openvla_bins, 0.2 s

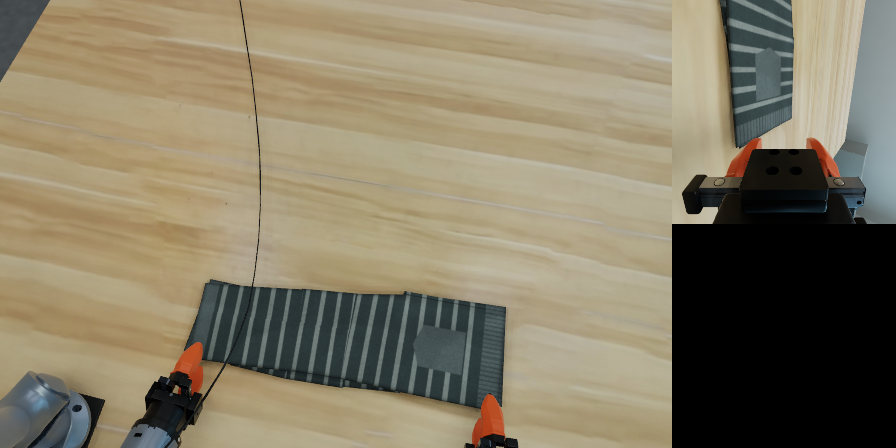R 204 259 780, 14 -56 81, 9 -81 -58, 45. L -202 200 835, 21 -55 81, 13 -80 -58, 45. Camera 918, 0 -39 -92

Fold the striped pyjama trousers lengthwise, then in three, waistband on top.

130 125 119 128 128 128 128 128 128 124 128 128 128 128
